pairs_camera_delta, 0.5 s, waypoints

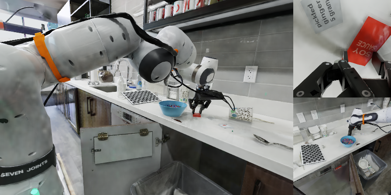R 320 94 920, -5 88 47, -99 0 -10, 46. Camera 290, 3 -98 -21

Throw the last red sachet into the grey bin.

position x=-4 y=+8 z=-21 rotation rx=-1.6 ry=-7.2 rz=-1.2 grip=-1
